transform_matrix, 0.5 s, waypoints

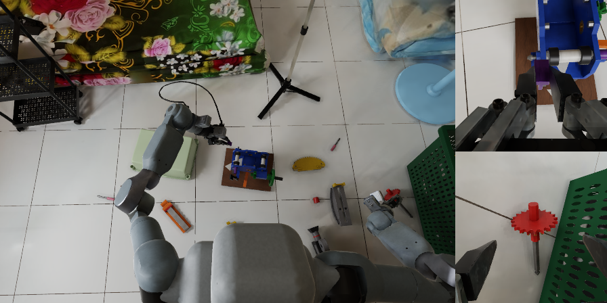R 296 -687 132, 43 -54 -72, 35 -63 69, 86. L 533 43 239, -9 -65 -76, -99 17 -3, 13. Camera 59 51 1515, 32 0 -95, 0 -100 0
right matrix: 0.831 0.351 0.431 0.296 0.550 -0.635 -0.543 -0.687 0.083 0.688 -0.721 0.132; gripper: 0.086
left matrix: -0.143 -0.986 -0.087 0.533 -0.745 0.165 -0.646 0.043 0.651 -0.028 -0.758 0.239; gripper: 0.013

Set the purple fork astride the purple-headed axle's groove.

right matrix: 0.833 0.351 0.428 0.296 0.547 -0.636 -0.545 -0.690 0.081 0.688 -0.721 0.128; gripper: 0.087
left matrix: -0.094 -0.991 -0.094 0.537 -0.691 0.133 -0.711 0.000 0.717 -0.002 -0.697 0.215; gripper: 0.000
